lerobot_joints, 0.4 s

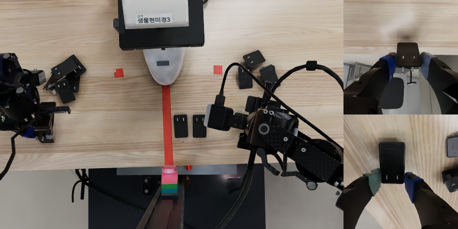R joints 15 46 -64 93 18 18 -51, 171 -174 29, 8 -6 -99, 97 -23 9, 29. L joints -31 -36 46 51 -56 8 88, 156 267 36, -52 -1 -86, 2 -100 0, 29. Camera 154 -29 714, 6 3 -100, -2 -100 -3
{"right_j1.pos": 15.5, "right_j2.pos": 46.1, "right_j3.pos": -64.4, "right_j4.pos": 92.8, "right_j5.pos": 17.8, "right_j6.pos": 18.1, "right_j7.pos": -50.7, "right_grip.pos": 28, "left_j1.pos": -31.0, "left_j2.pos": -36.4, "left_j3.pos": 46.3, "left_j4.pos": 50.9, "left_j5.pos": -55.8, "left_j6.pos": 8.3, "left_j7.pos": 88.3, "left_grip.pos": 28}

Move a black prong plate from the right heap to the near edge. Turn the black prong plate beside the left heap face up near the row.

{"right_j1.pos": 15.6, "right_j2.pos": 45.9, "right_j3.pos": -64.8, "right_j4.pos": 92.3, "right_j5.pos": 17.6, "right_j6.pos": 18.4, "right_j7.pos": -50.2, "right_grip.pos": 24, "left_j1.pos": -32.4, "left_j2.pos": -36.7, "left_j3.pos": 50.5, "left_j4.pos": 50.3, "left_j5.pos": -59.0, "left_j6.pos": 9.3, "left_j7.pos": 86.4, "left_grip.pos": 25}
